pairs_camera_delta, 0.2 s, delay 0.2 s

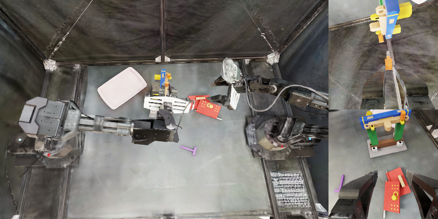R 181 -71 742, -74 2 67, 29 -89 35, 50. L 10 -87 689, -3 -64 77, -99 -9 -12, 12. Camera 869, 1 -35 -94

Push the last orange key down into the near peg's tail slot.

R: position x=+0 y=+0 z=+0 rotation rx=+0.0 ry=+0.1 rz=+0.0 grip=+1 | L: position x=+6 y=+23 z=+25 rotation rx=+1.5 ry=+4.0 rz=+0.0 grip=-12
